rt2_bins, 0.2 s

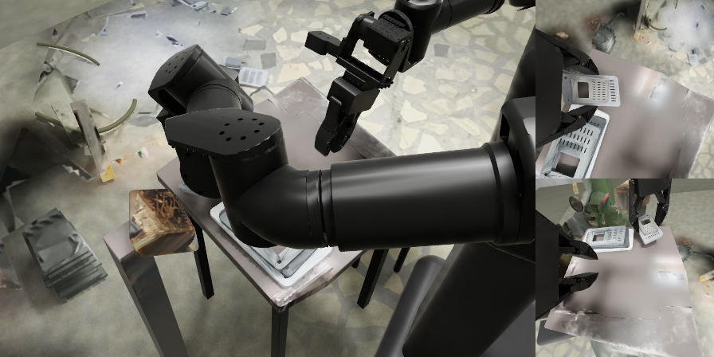R 329 -30 103, 13 40 -91, -27 -87 -42, 30. L 521 98 50, 3 -19 -98, -100 -4 -2, 67. Camera 108 599 873, 30 -52 -80, -87 -49 0

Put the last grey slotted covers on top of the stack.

0 128 128 128 128 128 128 175 107 134 127 132 124 143 104
